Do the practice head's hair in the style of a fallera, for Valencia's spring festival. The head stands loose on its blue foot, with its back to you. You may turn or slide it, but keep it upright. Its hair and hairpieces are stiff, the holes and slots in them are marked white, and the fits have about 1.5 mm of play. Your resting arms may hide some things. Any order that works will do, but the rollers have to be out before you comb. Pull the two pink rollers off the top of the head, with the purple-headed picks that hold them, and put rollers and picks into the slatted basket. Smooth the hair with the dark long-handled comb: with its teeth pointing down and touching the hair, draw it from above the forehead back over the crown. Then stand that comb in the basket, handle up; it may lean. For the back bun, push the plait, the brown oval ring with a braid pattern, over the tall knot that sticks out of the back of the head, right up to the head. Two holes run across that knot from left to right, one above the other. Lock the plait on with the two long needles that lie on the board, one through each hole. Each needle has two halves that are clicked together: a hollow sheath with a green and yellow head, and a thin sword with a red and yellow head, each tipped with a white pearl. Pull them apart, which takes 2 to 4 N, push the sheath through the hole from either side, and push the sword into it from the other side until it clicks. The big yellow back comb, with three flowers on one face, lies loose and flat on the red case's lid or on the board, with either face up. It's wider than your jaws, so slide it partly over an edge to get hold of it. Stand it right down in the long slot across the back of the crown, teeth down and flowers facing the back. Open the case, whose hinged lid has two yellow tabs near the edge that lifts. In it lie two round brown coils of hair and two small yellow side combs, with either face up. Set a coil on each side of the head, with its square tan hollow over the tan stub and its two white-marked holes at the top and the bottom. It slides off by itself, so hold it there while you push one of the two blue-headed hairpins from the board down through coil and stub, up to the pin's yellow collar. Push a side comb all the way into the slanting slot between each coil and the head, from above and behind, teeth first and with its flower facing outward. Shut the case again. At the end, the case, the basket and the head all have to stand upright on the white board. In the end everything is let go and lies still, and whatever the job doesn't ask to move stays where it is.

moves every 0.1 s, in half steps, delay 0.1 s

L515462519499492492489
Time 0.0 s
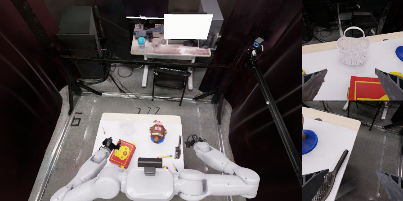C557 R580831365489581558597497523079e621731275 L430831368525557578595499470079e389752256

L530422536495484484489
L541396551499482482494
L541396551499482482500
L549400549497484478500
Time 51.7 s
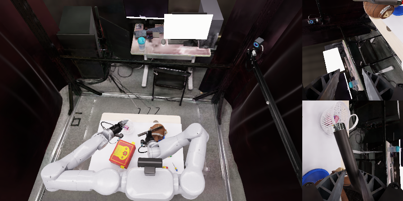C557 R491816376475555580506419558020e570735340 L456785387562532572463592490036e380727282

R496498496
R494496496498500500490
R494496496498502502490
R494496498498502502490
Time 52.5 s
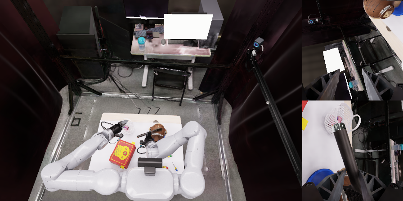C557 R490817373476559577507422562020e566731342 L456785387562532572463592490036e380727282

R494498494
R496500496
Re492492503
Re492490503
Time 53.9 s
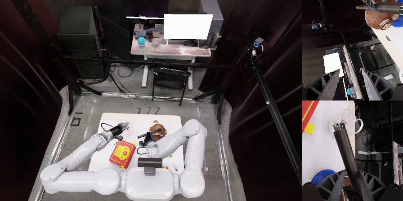C557 R489813370473561574505424565021e565725342 L459786382568532565469594487036e380727279

R498484506502494502490e500472500 L503506482492504493500
R494486504500488502490e500466498 L508508476493508491500
R492482505502486500490 L508510472493508491500
R494482506502486502490 L506510472491506491500
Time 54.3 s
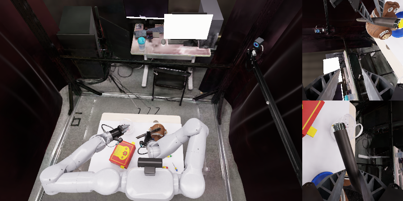C557 R488811369468562571502425566020e566720342 L461787377573531560473595483036e380727278

R496484506502486502490 L508508472491506491500
R499486508502492500490 L505506482494504494500
R498486506502492502490 L505508480492506493500
R492486503502488504490 L506510474491508491500
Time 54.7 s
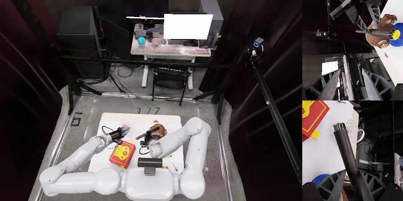C557 R487810368461563567497426567020e567715341 L462788372578530555478595479036e380728277

R496488506502488502490 L506510474491506491500
R496488506502486502490 L508510472491506491500
R494486504500486502490 L508508472491508491500
R497488508502492500490 L503508482494504494500
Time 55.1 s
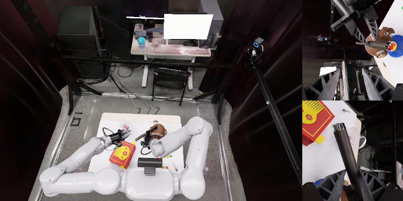C557 R485809367453563562491427568020e568711340 L464789367583528549483595475036e380728276

R495486508502492502490 L503508482494504494500
R494490504500488502490 L508510474490506493500
R493486508502486502490 L510510473491508491500
R493486508502486502490 L510508473491508491500
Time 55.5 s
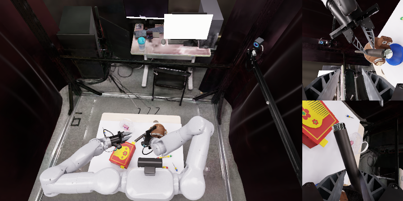C557 R484808366448564556486429569020e569708339 L466790362586526544487595471036e380728277

R495488508502488502490 L508510470491508491500
R497488510504492502490 L505508480494504494500
R492486505502482502490 L501508492
R484482499498470504490 L500504498
